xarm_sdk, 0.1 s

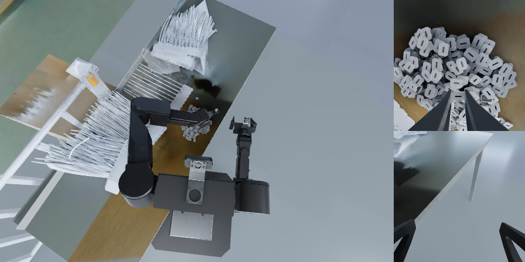R 446 -229 73, 93 1 -36, 1 -100 0, 99. L 416 11 50, 20 4 -98, -81 -56 -19, 15. Camera -5 4 1212, 29 2 -96, 10 -99 1
right.set_servo_cartesian([446.0, -229.5, 72.8, 179.9, -68.9, 0.5])
right.set_gripper_position(843)
left.set_servo_cartesian([416.3, 10.7, 49.7, -169.1, -4.4, -56.1])
left.set_gripper_position(129)

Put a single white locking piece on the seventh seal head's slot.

left.set_servo_cartesian([429.2, 23.9, 58.9, -169.9, -3.9, -53.9])
left.set_gripper_position(117)
